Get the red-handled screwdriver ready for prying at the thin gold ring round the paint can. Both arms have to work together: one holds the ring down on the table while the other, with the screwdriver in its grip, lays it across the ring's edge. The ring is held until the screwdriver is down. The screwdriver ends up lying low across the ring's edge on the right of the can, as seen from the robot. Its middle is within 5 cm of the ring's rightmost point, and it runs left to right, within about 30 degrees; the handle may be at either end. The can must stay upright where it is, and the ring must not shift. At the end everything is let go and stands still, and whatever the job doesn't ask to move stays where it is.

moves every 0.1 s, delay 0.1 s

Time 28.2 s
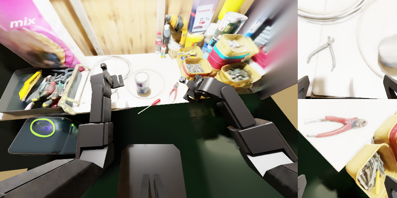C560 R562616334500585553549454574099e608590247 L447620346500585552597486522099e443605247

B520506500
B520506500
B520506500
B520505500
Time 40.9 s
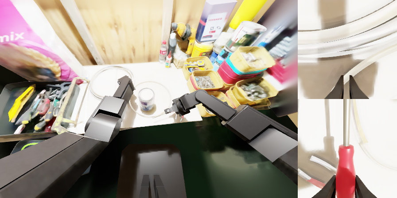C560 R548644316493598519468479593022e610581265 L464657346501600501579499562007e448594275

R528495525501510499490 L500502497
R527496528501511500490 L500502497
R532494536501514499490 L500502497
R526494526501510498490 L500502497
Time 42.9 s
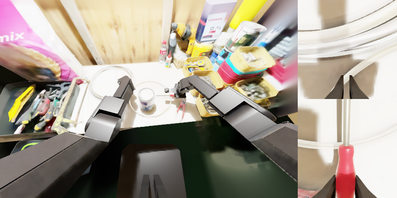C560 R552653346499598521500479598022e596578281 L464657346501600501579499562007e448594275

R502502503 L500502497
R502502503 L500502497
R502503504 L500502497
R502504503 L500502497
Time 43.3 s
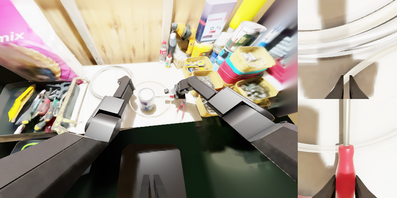C560 R552655346499598521500479598022e595579281 L464657346501600501579499562007e448594275

R501502503 L500502497
R502501501 L500502497
R502501500 L500502497
R503501500 L500502497
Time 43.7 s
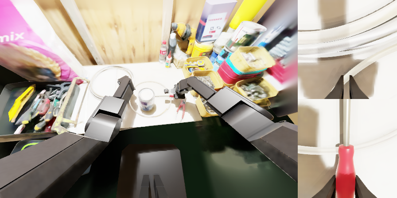C560 R552655347499598522500478598022e595578282 L464657346501600501579499562007e448594275

R502501500 L500502497
R502501500 L500502497
R502501500 L499502497
R502501499 L500502497
R502501499 L500502497
R502501499 L500502497
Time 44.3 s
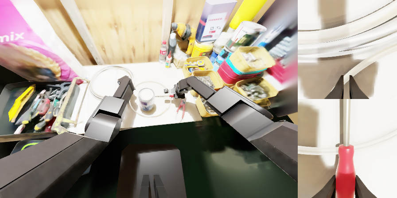C560 R552655347499598522500478598022e595578282 L464657346501600501579499562007e448594275

R502501499 L500502497
R502501499 L500502497
R501501498 L500502497
R501501498499500499528 L500502497
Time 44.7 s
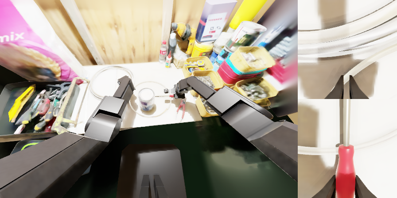C560 R552655347499598522500478598022e594578282 L464657346501600501579499562007e448594275

R501500499500500499528 L500502497
R501499500500500500524 L500502497
R498496501501500501506 L501502497
R498496502 L501502497
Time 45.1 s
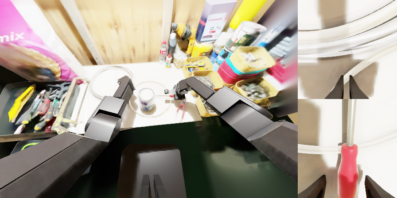C560 R553656346501598521500479598049e594578282 L464657346501600501579499562007e448594275

R499496502 L500502497
R499496501 L500502497
R499491500 L500502497
R498486499 L500502497
R498483498 L500499501
R502484496 L500496504
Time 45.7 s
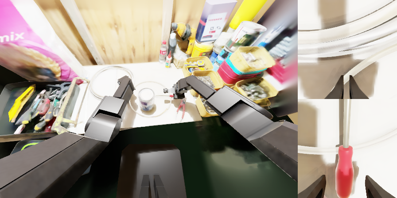C560 R551651347501598522499478598049e596578281 L464657346501600501579499562007e448594275

R505481491500502501500 L500492509501499500500
R504477488499504502500 L499488514
R504472487500505503510 L499481521504500500500e494488516
R504469486501506503510 L499474529506500500500e493485519
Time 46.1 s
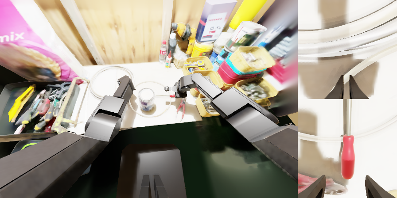C560 R552643343501598520504480598053e599580277 L464657346501600500578499563007e448593276

R505468484501506502511 L497467535507501501500
R505468484501506502507 L495458543509499500500
R504467486502506503509 L488445533512502500519
R504467485502506503506 L480438518513505501519
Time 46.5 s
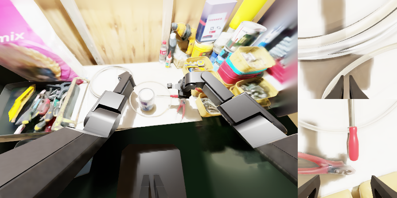C560 R554630337501598520514480597066e604581271 L465649352502600503579496561015e446591278

R504481490501503502500 L477445514514505502529
R502493496e515485502 L485461510510504501520
R502500499e514482507 L495469510507503501511e480491504
R507498499501499497500 L496472510507503501500e481489506
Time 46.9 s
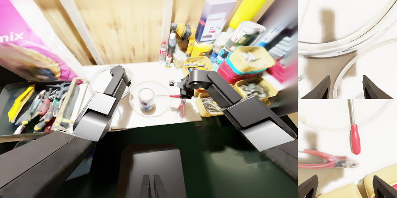C560 R554627333500598520517481597069e607580269 L459637352501599512582492557044e438591276

R502495503 L492473512507503501500
R499496501e506487508 L494472512506501500500
R501498501e509484509 L498475510505502499500
R505497501 L497476511506502500500
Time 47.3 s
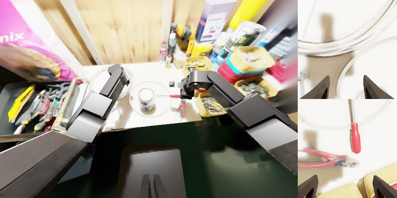C560 R554626334500598521517479596069e610577270 L457634352501599514584492554044e433590276

R502498501 L494476510506501500500e481487508
R498499500 L495479509505501500500e481485509
R498500500e505489507 L493478513505502503500
Re505489507 L499478514506501501500
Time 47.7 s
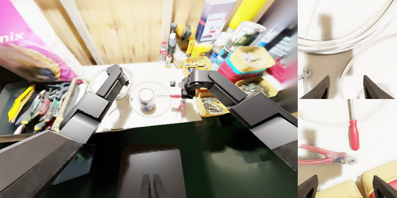C560 R554626334499598521518479596069e611575271 L455634350500599514584493554044e429588276

R504498500 L503478516506501499500
L502478516505501499500
L501479515505501499500
L501482513505500499500
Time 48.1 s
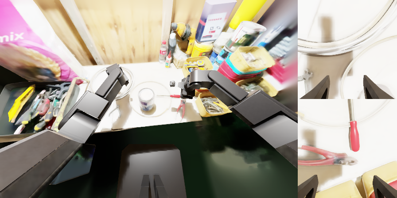C560 R555626334500598522517479596069e612573272 L456631352500599516584491553044e428588276

L500489507
L499496502
L499497501
L499497501
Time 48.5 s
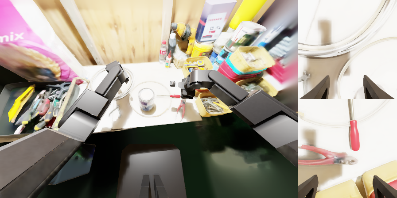C560 R555626334500598522517479596069e612573272 L457629353501598518585490552044e428587277

L498497501
L499498501
hold
hold
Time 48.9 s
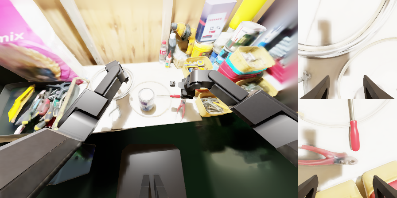C560 R555626334500598522517479596069e612572272 L456629354501598519585490552044e428587277

hold
hold
hold
hold
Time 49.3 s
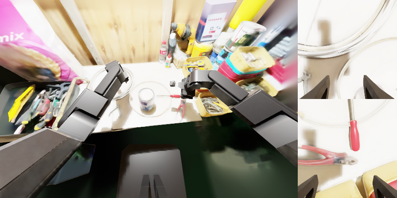C560 R555626334500598522517479596069e612572272 L456629354501598519585490552044e428587278

hold
hold
hold
hold
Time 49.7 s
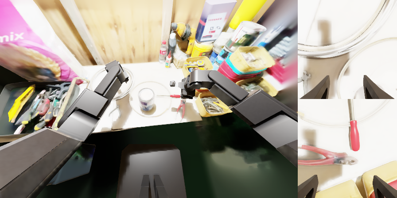C560 R555626334500598522517479596069e612572272 L456629354501598519585490552044e428587278

hold
hold
hold
hold
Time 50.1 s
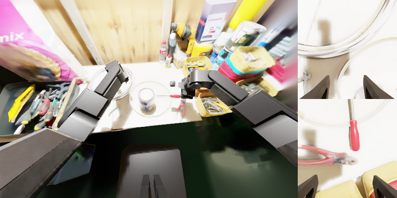C560 R555626334500598522517479596069e612572272 L456629354501598519585490552044e428587278

done
